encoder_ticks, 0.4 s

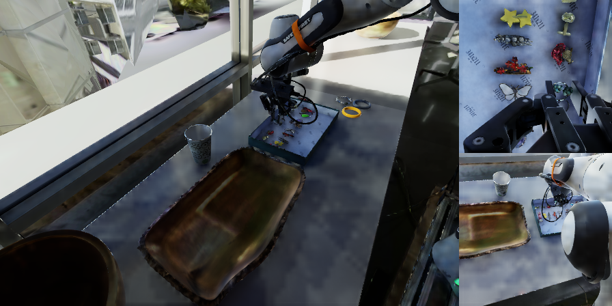R joints 6 29 -17 -105 11 132 63, 634 -105 56, -2 1 -100, 98 17 -1, 24. Camera 203 568 574, 54 -53 -66, -72 -69 -4
2118,2377,1852,855,2175,3554,2765,24

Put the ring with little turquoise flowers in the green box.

2115,2409,1858,855,2182,3598,2757,0
